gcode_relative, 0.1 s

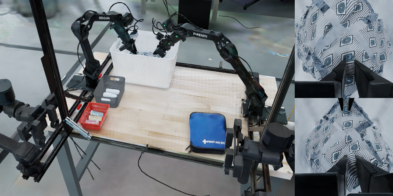R 206 131 171, 4 70 -72, 100 -4 2, 10. L 206 254 157, -4 -57 -82, -100 4 2, 10. Camera -1148 -154 976, 75 18 -64, 24 -97 1

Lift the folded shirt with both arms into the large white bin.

T1 G91 G1 X-0.2 Y0.6 Z-1.5 A0.0 B0.0 C0.0 S0.0
T2 G91 G1 X-0.1 Y0.2 Z-1.2 A0.4 B0.2 C0.1 S0.0
